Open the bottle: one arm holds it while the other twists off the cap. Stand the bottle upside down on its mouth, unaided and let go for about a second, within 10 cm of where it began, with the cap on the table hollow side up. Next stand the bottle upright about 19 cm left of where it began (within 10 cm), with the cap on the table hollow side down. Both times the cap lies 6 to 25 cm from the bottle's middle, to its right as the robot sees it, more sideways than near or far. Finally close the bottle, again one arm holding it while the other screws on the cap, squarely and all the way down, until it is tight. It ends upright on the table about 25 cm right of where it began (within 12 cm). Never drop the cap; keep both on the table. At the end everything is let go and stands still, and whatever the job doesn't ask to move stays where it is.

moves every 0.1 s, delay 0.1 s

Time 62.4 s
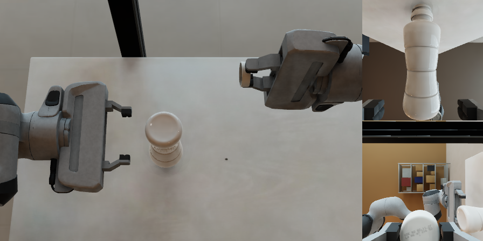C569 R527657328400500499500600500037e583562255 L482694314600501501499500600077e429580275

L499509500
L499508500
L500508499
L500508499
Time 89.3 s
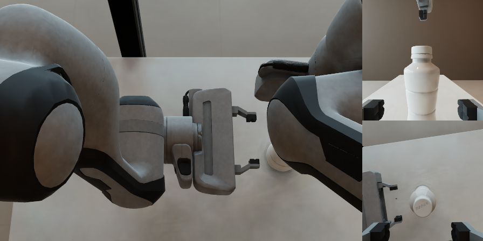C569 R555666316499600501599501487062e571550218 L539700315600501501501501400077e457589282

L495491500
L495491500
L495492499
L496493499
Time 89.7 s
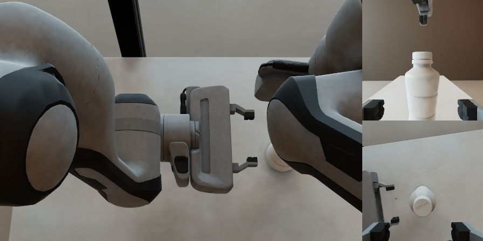C569 R555666316499600501599501487062e571550218 L538698316600501501501501400077e456587281

L497495500
L499497500
L499498500
L499498500
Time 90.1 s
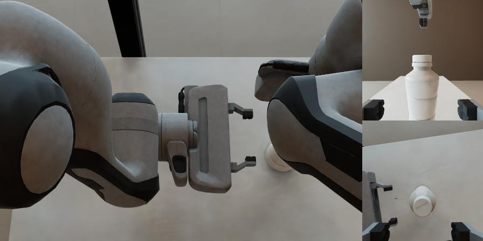C569 R555666316500600501599501487062e571550218 L537697316600501501501501400077e455586280

L499498500
hold
hold
hold
hold
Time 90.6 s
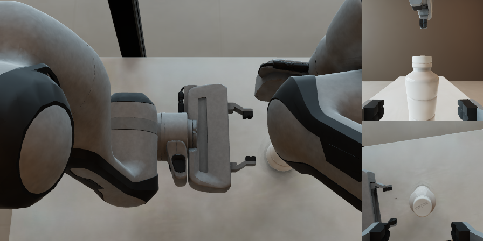C569 R555666316500600501599501487062e571550218 L537696316600500501501501400077e455586280

hold
hold
hold
hold
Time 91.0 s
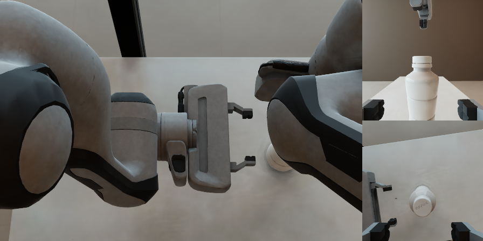C569 R555666316500600501599501487062e571550218 L537696316600500501501501400077e455586280

hold
hold
hold
hold
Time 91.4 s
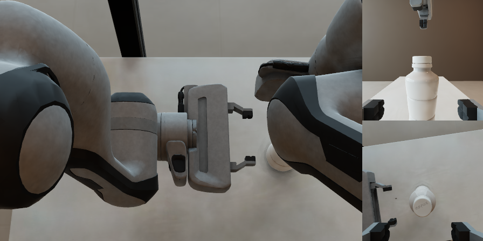C569 R555666316500600501599501487062e571550218 L537696316600500501501501400077e455586280

hold
hold
hold
hold
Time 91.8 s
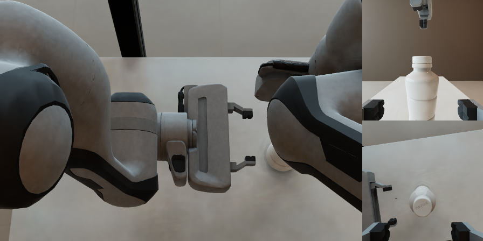C569 R555666316500600501599501487062e571550218 L537696316600500501501501400077e455586280

done
